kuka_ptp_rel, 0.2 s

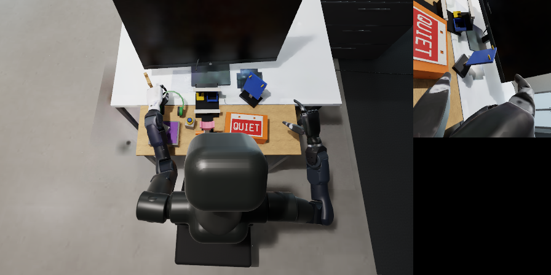R joints 4 -44 -15 -22 -14 -9 -3, 392 -327 247, 73 58 -38, 57 -20 79, 93, tips 18 66 175, 19 174 184, 0 92 117, -19 97 119, -36 103 117. L joints -31 6 22 5 72 -3 -27, 577 238 106, 58 -43 -69, 81 33 49, 7, tips -2 102 160, -1 132 172, 10 97 113, 24 100 112, 41 104 109. Camera -16 19 1138, 31 1 -95, 0 -100 -1

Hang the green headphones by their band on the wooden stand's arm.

R: GRIP(91.4)
L: PTP_REL {A1 2.61, A2 0.22, A3 0.64, A4 -0.25, A5 -1.53, A6 -4.15, A7 9.34}
L: GRIP(0.0)
